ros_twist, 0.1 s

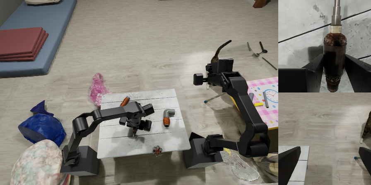R 346 -390 275, 75 3 -66, 4 -100 0, 86. L 152 28 46, 0 2 -100, -30 -95 -2, 26. Camera -167 13 902, 56 -2 -83, -6 -100 -1

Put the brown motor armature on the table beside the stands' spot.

right_twist: {linear: {x: 0.000, y: 0.000, z: 0.000}, angular: {x: 0.00, y: 0.00, z: 0.00}}
right_gripper: {position: 0.086}
left_twist: {linear: {x: 0.097, y: 0.161, z: -0.009}, angular: {x: -0.02, y: 0.05, z: 1.06}}
left_gripper: {position: 0.016}
